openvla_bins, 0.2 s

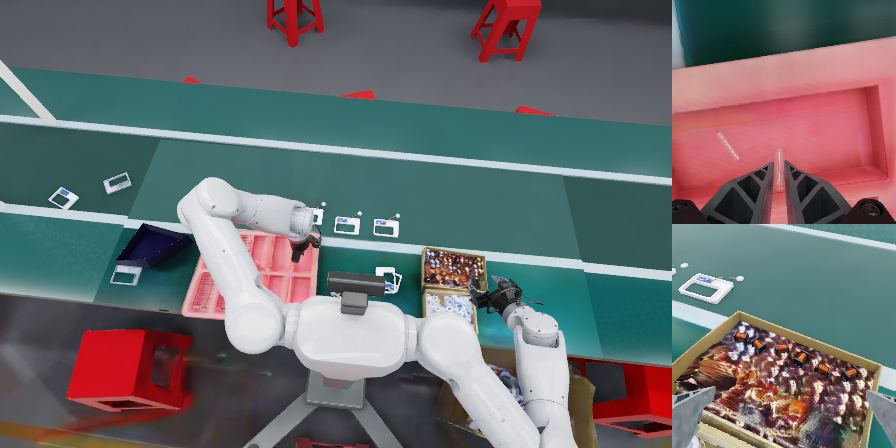R 457 180 1140, -22 -42 88, 96 -23 13, 82. L -130 103 1310, -2 45 89, -19 87 -45, 6. Camera 1266, 2 -46 -89

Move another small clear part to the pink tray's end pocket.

128 128 128 128 128 128 253 131 134 139 128 129 130 0
